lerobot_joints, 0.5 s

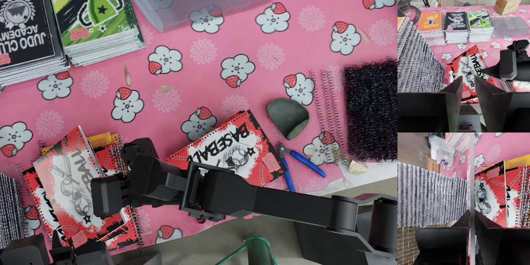R joints 64 118 93 -7 -9 71, 233 236 175, 22 82 -52, 9 -55 -83, 3. L joints -2 45 79 -81 0 0, 165 306 316, 69 -1 -72, -2 -100 0, 17. Camera 134 84 1066, 18 -4 -98, -24 -97 0
{"right_j1.pos": 64.0, "right_j2.pos": 117.8, "right_j3.pos": 93.1, "right_j4.pos": -7.2, "right_j5.pos": -9.3, "right_j6.pos": 70.9, "right_grip.pos": 3, "left_j1.pos": -1.5, "left_j2.pos": 44.6, "left_j3.pos": 79.5, "left_j4.pos": -81.0, "left_j5.pos": -0.4, "left_j6.pos": -0.1, "left_grip.pos": 20}

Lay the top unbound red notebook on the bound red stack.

{"right_j1.pos": 64.9, "right_j2.pos": 121.0, "right_j3.pos": 95.2, "right_j4.pos": -5.2, "right_j5.pos": -9.0, "right_j6.pos": 71.5, "right_grip.pos": 0, "left_j1.pos": -1.6, "left_j2.pos": 44.6, "left_j3.pos": 79.5, "left_j4.pos": -81.0, "left_j5.pos": -0.4, "left_j6.pos": -0.1, "left_grip.pos": 21}
